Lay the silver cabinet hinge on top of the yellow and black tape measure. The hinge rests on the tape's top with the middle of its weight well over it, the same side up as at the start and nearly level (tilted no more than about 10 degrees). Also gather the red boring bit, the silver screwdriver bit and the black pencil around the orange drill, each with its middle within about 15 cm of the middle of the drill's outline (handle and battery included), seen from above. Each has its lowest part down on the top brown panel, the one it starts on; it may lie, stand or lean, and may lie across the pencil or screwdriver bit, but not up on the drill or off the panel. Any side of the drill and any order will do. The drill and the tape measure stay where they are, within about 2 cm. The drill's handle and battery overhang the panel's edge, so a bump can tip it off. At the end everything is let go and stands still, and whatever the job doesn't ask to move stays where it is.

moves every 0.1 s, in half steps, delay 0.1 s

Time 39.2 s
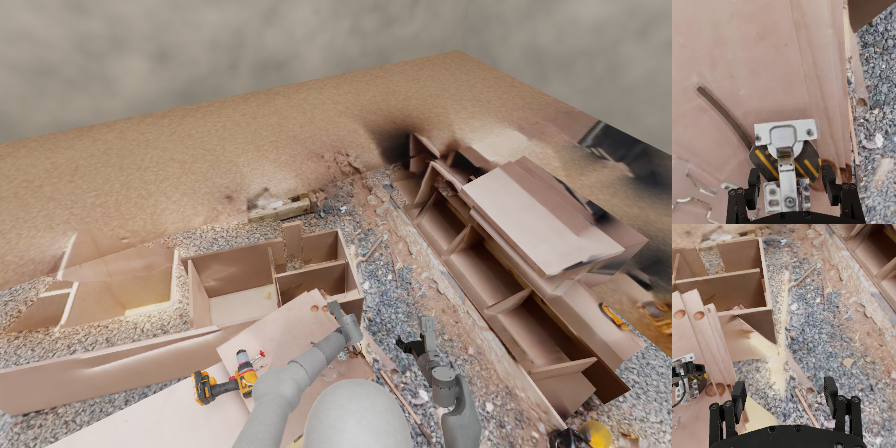C546 R572778382488558581599501514071e593770255 L515832397490597522590500543060e474740325

L501442506500516500500
L504452504498530500500
L503464490496534502500
L502472478496536504500
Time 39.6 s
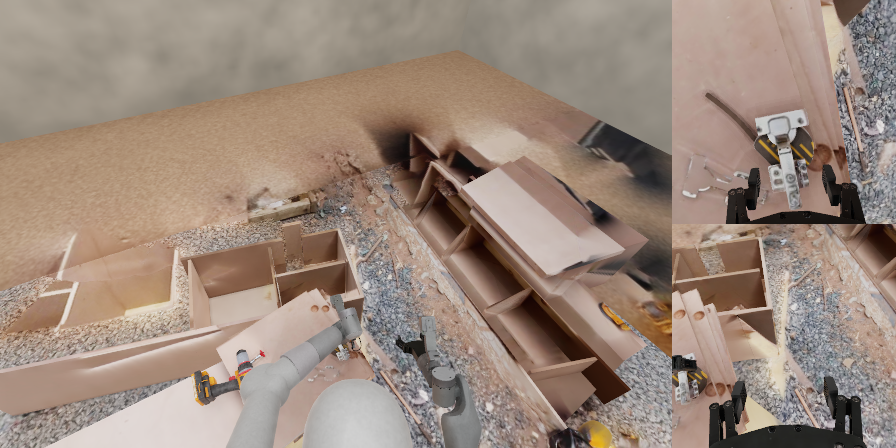C546 R572778382488558581599501514071e593770255 L515822396492597521595501530060e466738327

L503484468496538504462
L506490466496536504462
L506494464496536504474
L506494464496538502492
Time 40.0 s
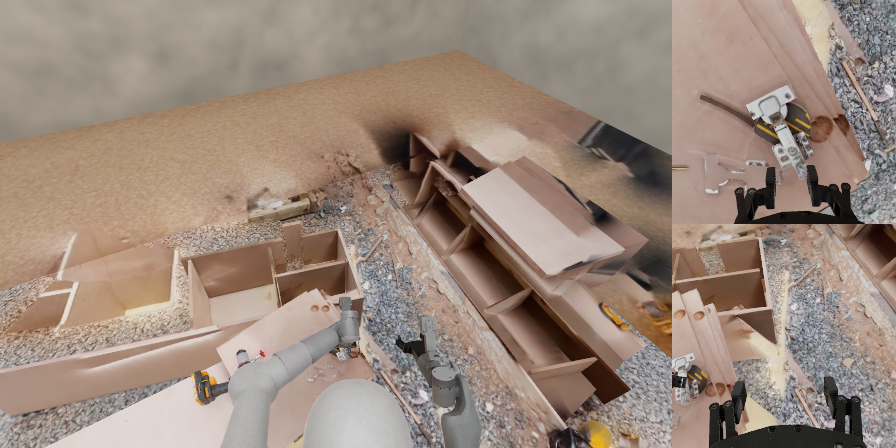C546 R572778382488558581599501514071e593770255 L516818390496598520600504504026e459737328

L504496464496538502500
L504496466496536504500
L506498464496536504500
L506498464496538504500
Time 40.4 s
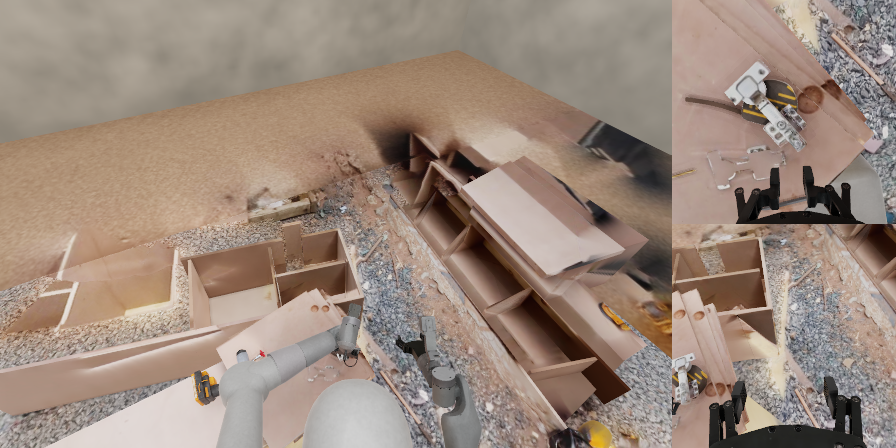C546 R572778382488558581599501514071e593770255 L517818382499599517597505477022e454736328

L504500462496538504500
L506498464496536502500
L506500464496536502500e487474511
L504500464496536504500e489468513
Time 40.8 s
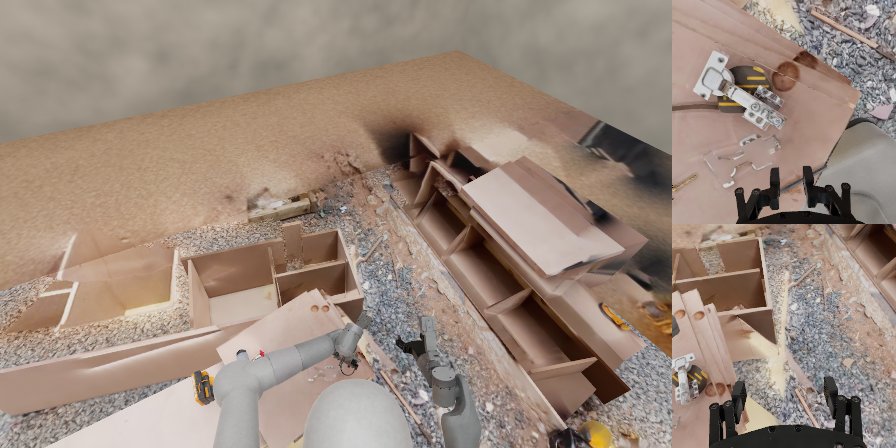C546 R572778382488558581599501514071e593770255 L519818374502599513587505451022e451734328

L500500466497538506500
L502502464496538504500
L504504462494536503500
L504506462496536504500e501466514
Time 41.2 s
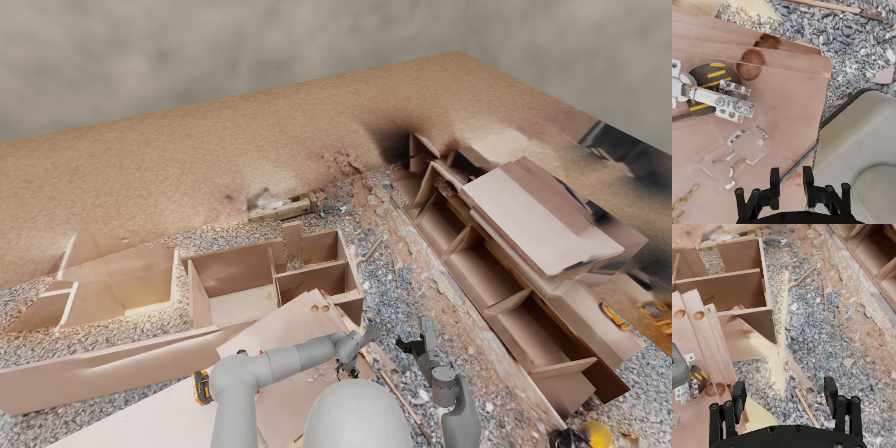C546 R572778382488558581599501514071e593770255 L520818367502599510571505429022e450730330

L504510462496538504500e504460517
L501510470497538506500
L503518468496536504500
L505524470494536503500
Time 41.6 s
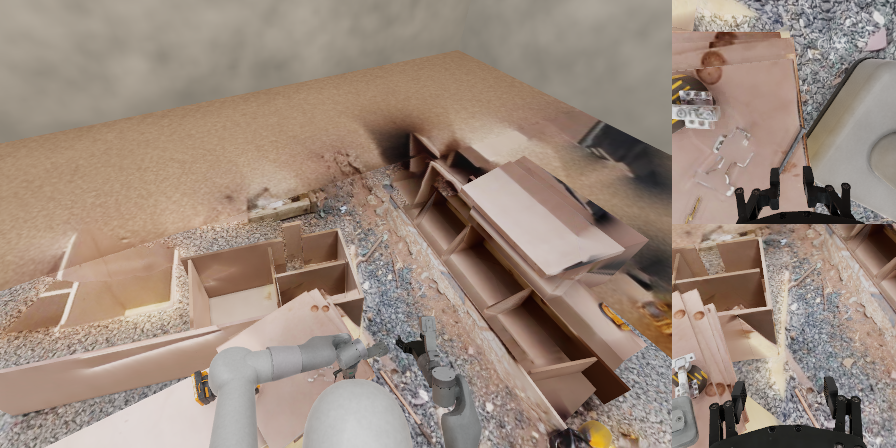C546 R572778382488558581599501514071e593770255 L521821360503600506549504413022e451725332

L500532482494538503500e536454518
L499534494496538504500e548446519
L491534509499536508500
L495534506497534506500
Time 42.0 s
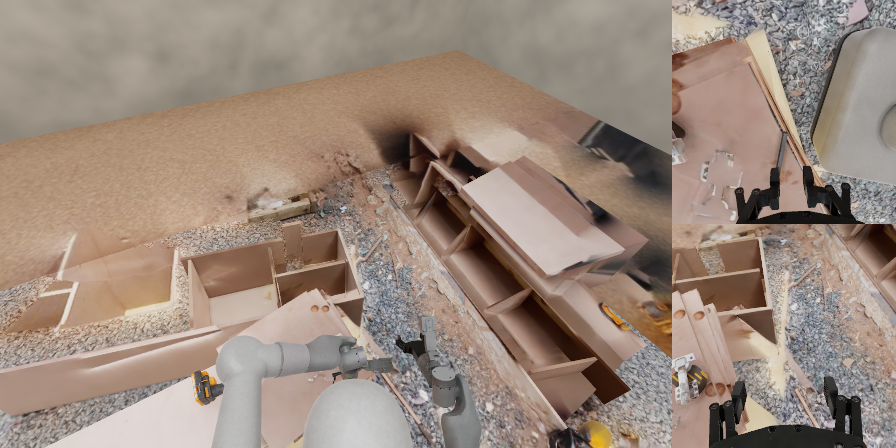C546 R572778382488558581599501514071e593770255 L521827356502600501523501403022e457719334

L496520504498522504500
L496516504500510504500
L500520502
L500522498500504500500
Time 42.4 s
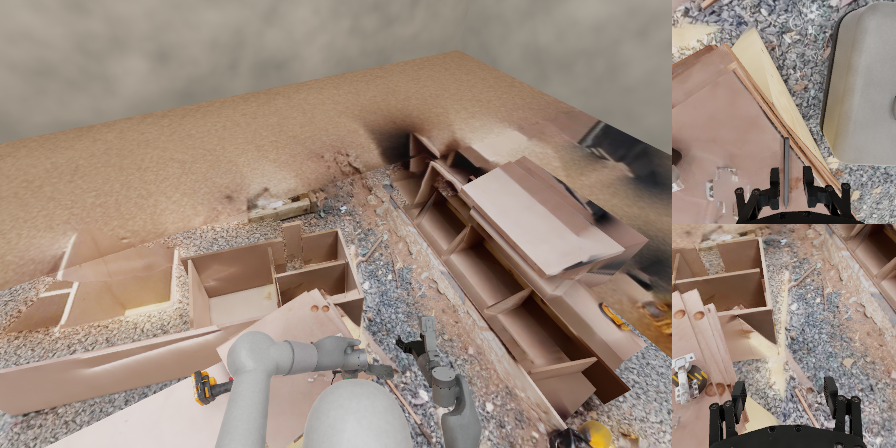C546 R572778382488558581599501514071e593770255 L521832357500600500510500400022e463717335

L498518498500504500500
L500514498500504502500
L500512498
L502512498498504500500e498518496
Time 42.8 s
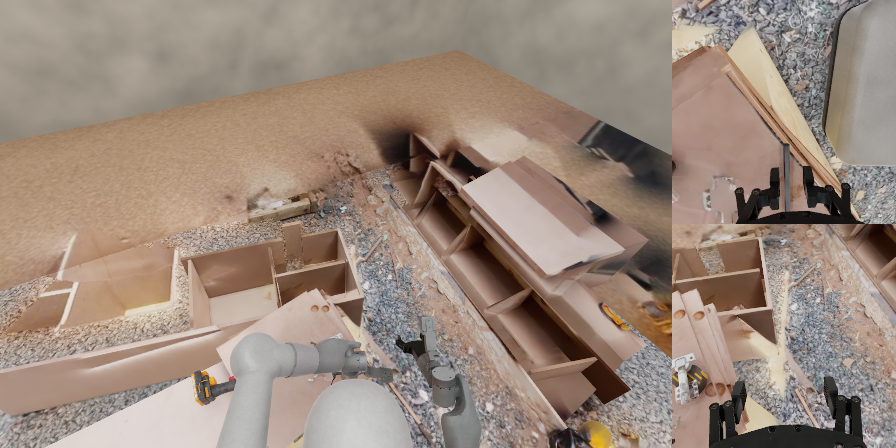C546 R572778382488558581599501514071e593770255 L521835357500600500507500400022e464719335

L500512498e496520496
L500512496
L498506500
hold
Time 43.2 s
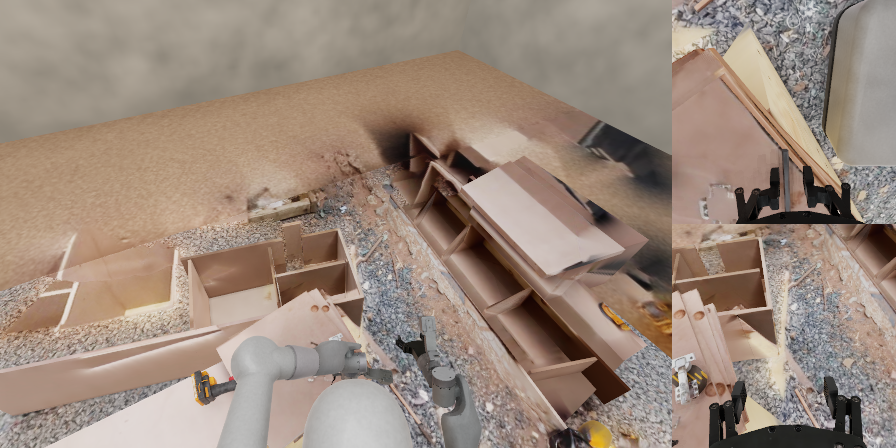C546 R572778382488558581599501514071e593770255 L521838357500600499506499400022e464722334

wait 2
L500504500
L500508502
L498512500
L498512500
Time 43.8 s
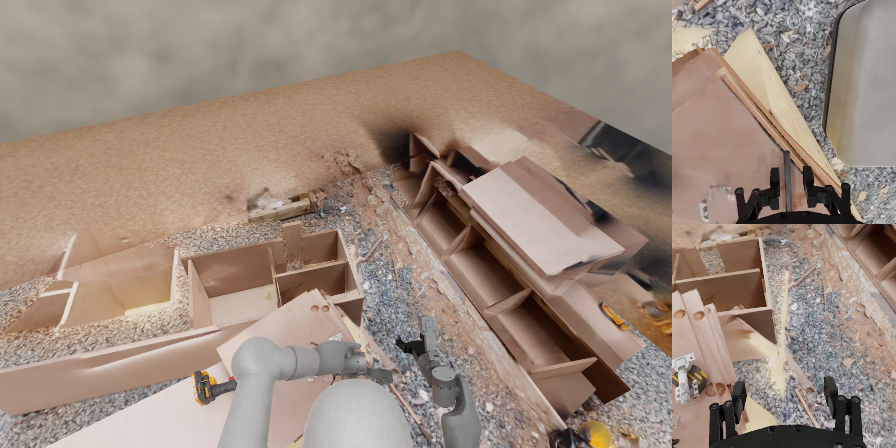C546 R572778382488558581599501514071e593770255 L521839357500600499506499400022e464722334

L498510500
L498510500
L498512500e497520494
L500512500e495522493
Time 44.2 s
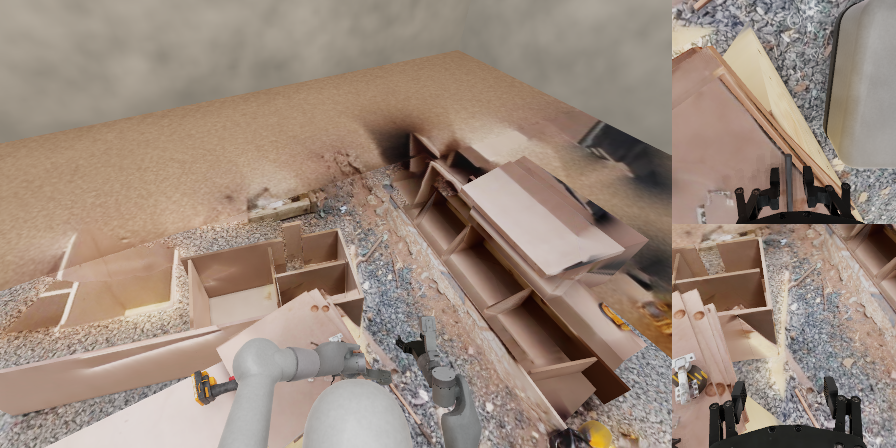C546 R572778382488558581599501514071e593770255 L520841357500600500505500400022e465724333

L500510498
L498508500
L498508500
L500510500
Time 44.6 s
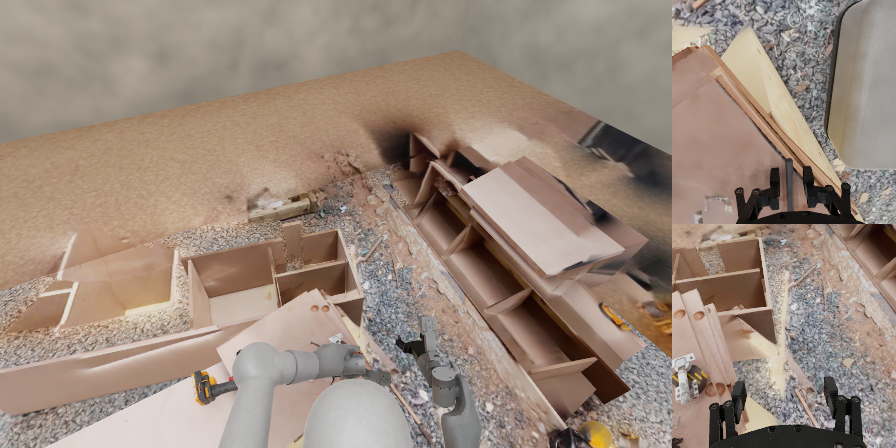C546 R572778382488558581599501514071e593770255 L520843357500600499506499400022e464727332

L500512500
L500500500
L500500500
hold
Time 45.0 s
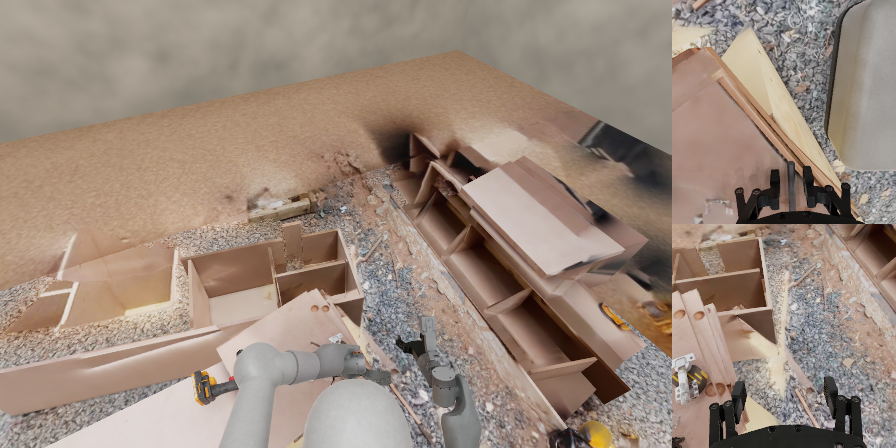C546 R572778382488558581599501514071e593770255 L521843358500600499506499400022e465727332

hold
L498506500500500500489
L498510500500500500489
L498508500500500500493
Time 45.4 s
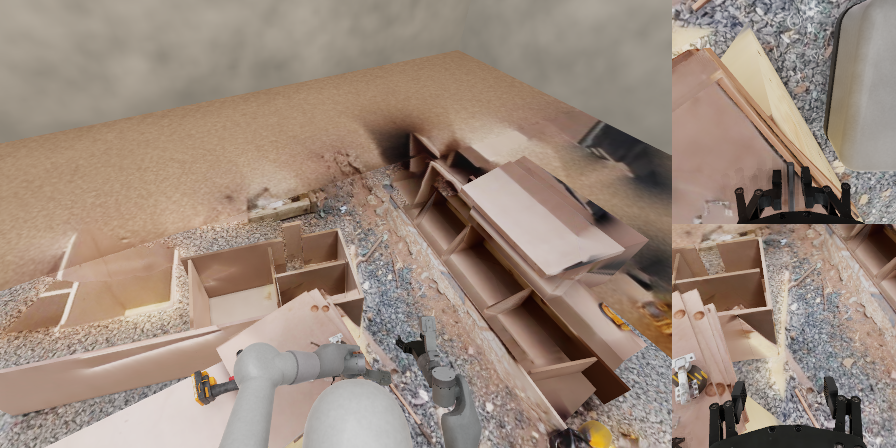C546 R572778382488558581599501514071e593770255 L521843358501600499506499400015e465727332

L498506502
L498504502500500500489
L496504500500500502489
L496502498500500502495
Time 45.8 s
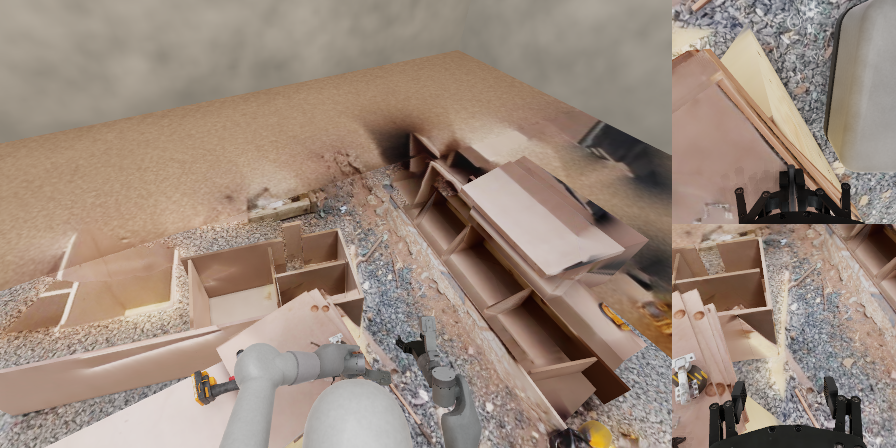C546 R572778382488558581599501514071e593770255 L521844358501600499506499400006e465727332

L496502500500500502495
L498502500500500500495
L496486500
L496472500
L500440502
L504418502e465464510
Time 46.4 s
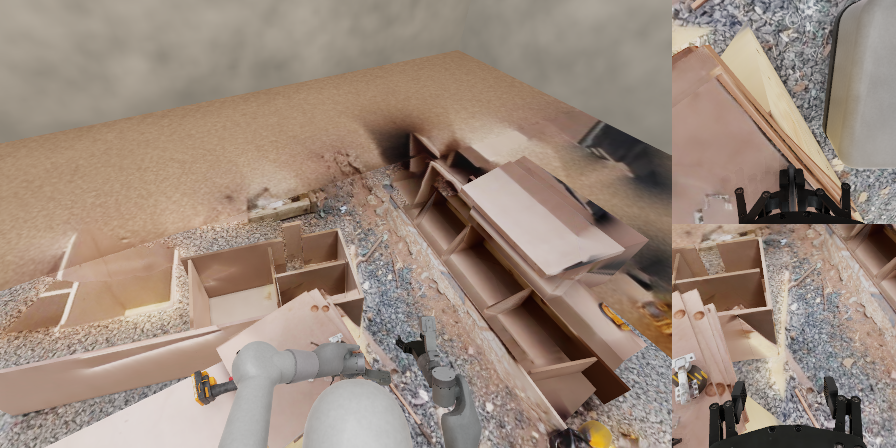C546 R572778382488558581599501514071e593770255 L520840357500600498506498400006e464725333

L503444506e475480505
L504482502
hold
hold
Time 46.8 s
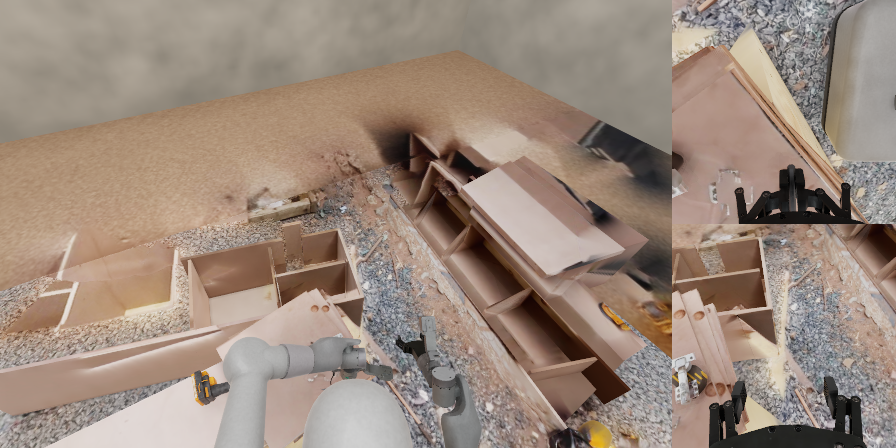C546 R572778382488558581599501514071e593770255 L520832358500600499506499400006e459721334

hold
L470500499500512500495
L440504498500524500495
L448504501502516502495
L448502499500518502495
L438504496500526500495
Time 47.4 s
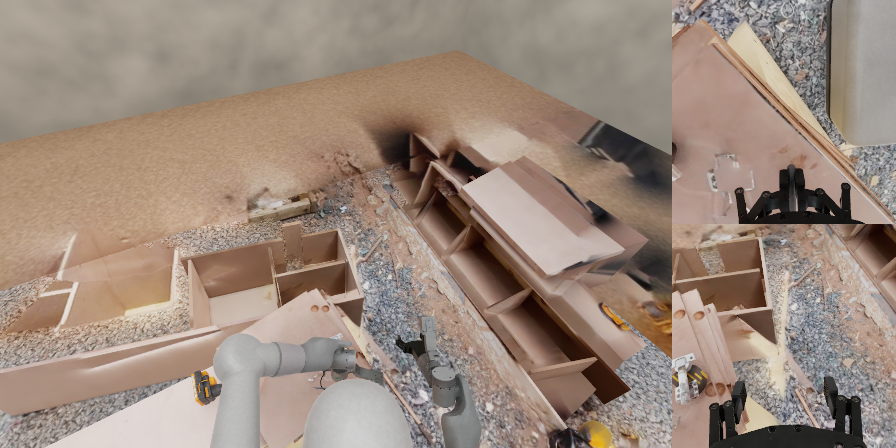C546 R572778382488558581599501514071e593770255 L512833357501600499493499400006e454717334

L436504499502522502495
L438504498500522502495e456490493
L432506497500526500495e449492491
L442506496500520500495
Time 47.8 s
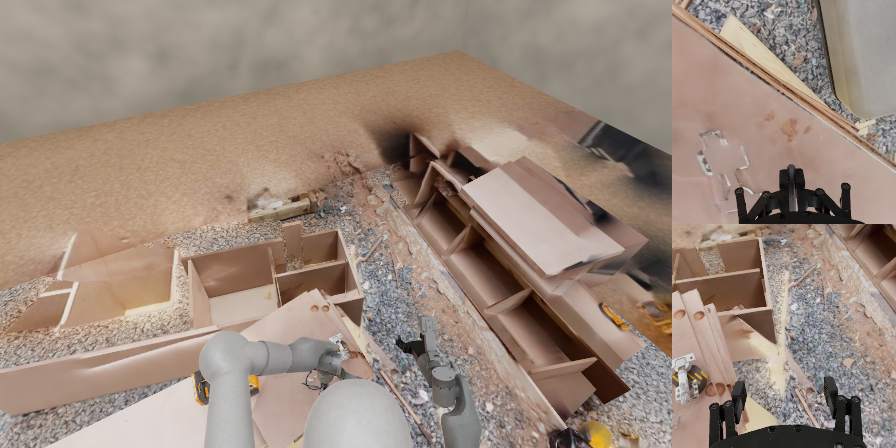C546 R572778382488558581599501514071e593770255 L499834357500600500474500403006e446713334

L440504494500522500495
L434504495500528500495
L436504497500522502495e452502483
L438504496500522502495e446510478
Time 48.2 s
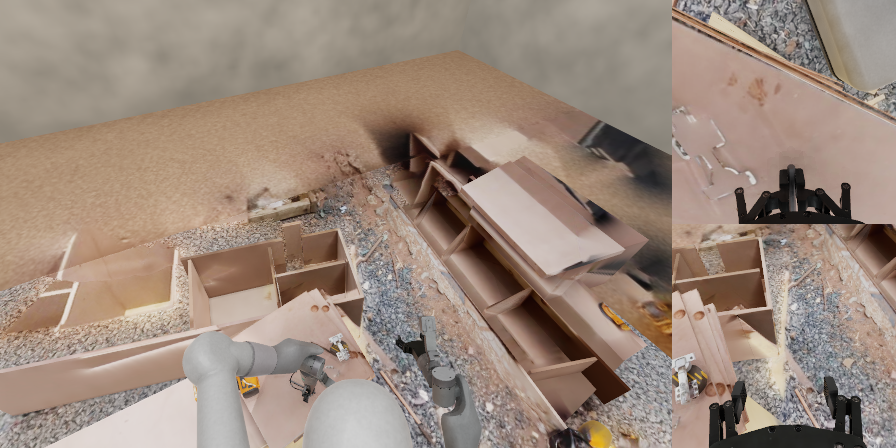C546 R572778382488558581599501514071e593770255 L486835356500600500457500410006e438710332

L439508492498524498495
L445508492498520500495
L438508498500522502495
L434510497500528500495e449514469
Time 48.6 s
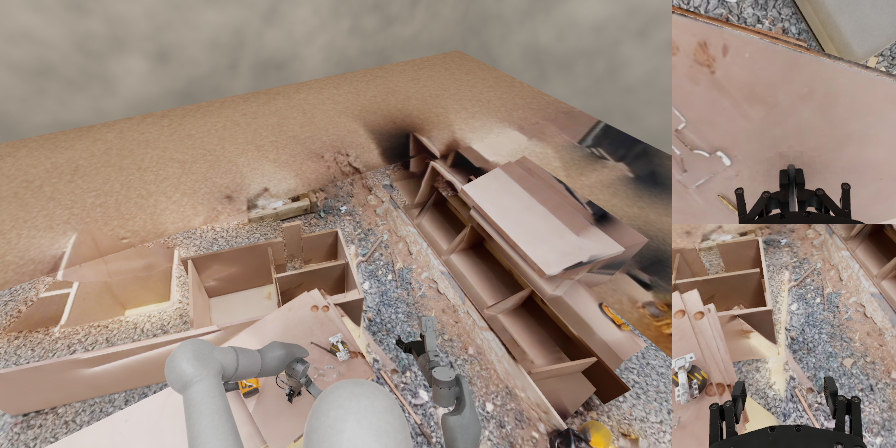C546 R572778382488558581599501514071e593770255 L474836355500600500442500418006e429711328

L440510498500520500495e445522464
L448522493498512498495
L444530500500516500495
L450526499500512502495e474524477
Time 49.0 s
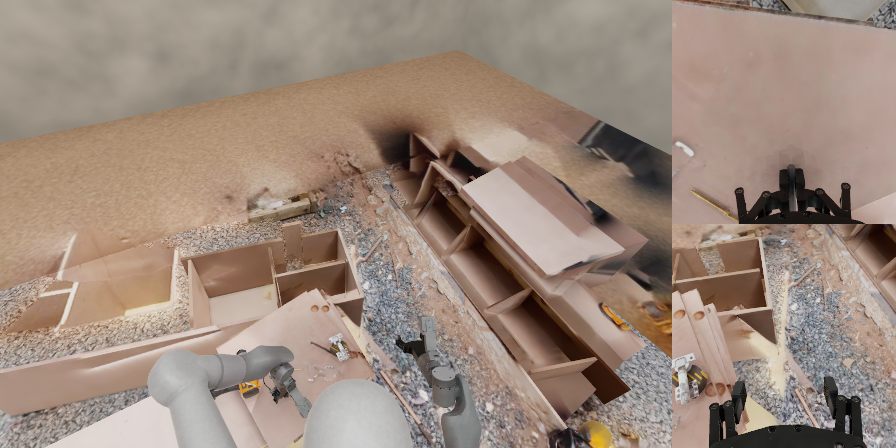C546 R572778382488558581599501514071e593770255 L462840355500600500430500429006e421713323

L456516499e469526471
L456512499
L458508502
L470504501
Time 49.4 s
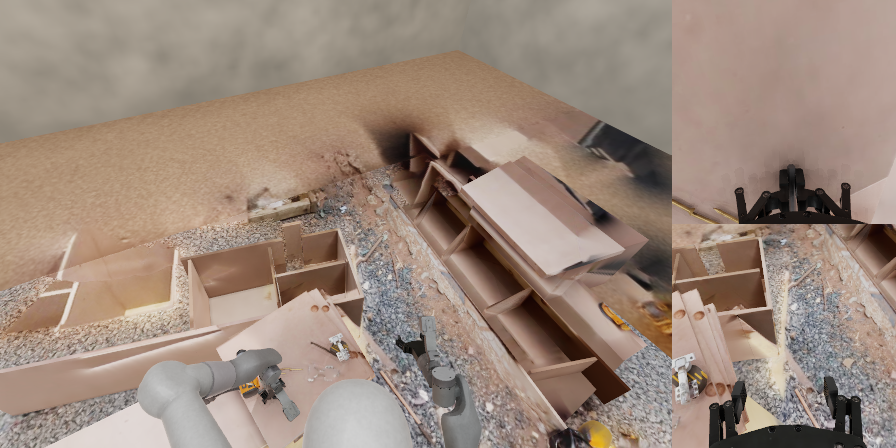C546 R572778382488558581599501514071e593770255 L453843355499600500427499432006e417717319

L484502500e487510487
L494502501e491510489
L502500500500498498514
L500500500500500498512
